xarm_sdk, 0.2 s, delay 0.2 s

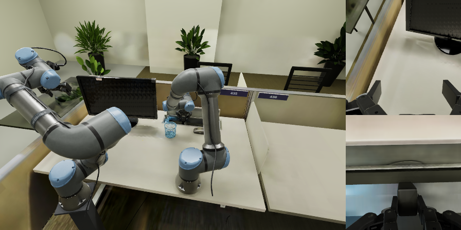R 607 -400 10, 16 -6 -99, -32 -95 0, 30. L 377 369 429, 49 0 -87, 0 -100 -1, 88. Camera -603 -123 921, 81 -12 -57, -15 -99 0
right.set_servo_cartesian([607.1, -399.8, 9.9, 179.9, -9.9, -18.9])
right.set_gripper_position(292)
left.set_servo_cartesian([377.3, 368.8, 429.4, -179.5, -29.2, -0.4])
left.set_gripper_position(850)

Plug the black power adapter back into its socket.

right.set_servo_cartesian([605.6, -399.8, 5.1, 179.9, -9.8, -18.9])
right.set_gripper_position(4)
